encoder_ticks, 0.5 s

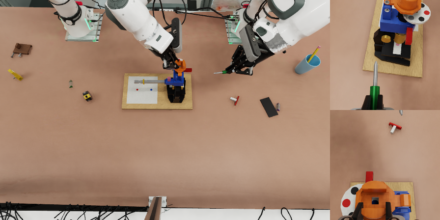R joints 24 19 30 -108 16 147 -51, 408 68 282, 0 50 -87, 100 0 0, 31. L joints 60 -43 -66 -137 -70 103 107, 441 291 290, 6 -48 -87, -99 -13 1, 12. Camera 840 27 936, -32 0 -95, -1 100 0
2322,2263,2390,818,2227,3720,1465,31,2725,1558,1299,488,1252,3216,3269,12

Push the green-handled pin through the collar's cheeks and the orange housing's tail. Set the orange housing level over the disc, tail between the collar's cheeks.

2324,2269,2388,818,2224,3725,1466,0,2725,1558,1299,488,1252,3216,3269,0
